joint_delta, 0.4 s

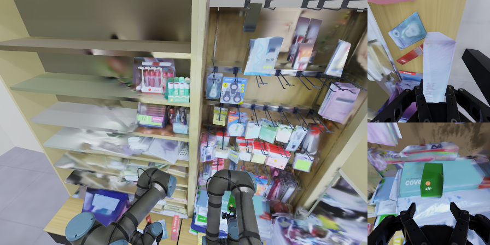R joints -83 -179 -121 74 83 8, 506 -393 306, 72 -4 -69, -7 -100 -1, 87. L joints -104 -189 -118 39 120 70, 277 220 148, 13 46 -88, -98 -7 -18, 48. Camera -254 -230 1586, 80 21 -56, 26 -97 0

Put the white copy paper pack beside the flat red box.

R500500500500500500501 L501497499498500501461
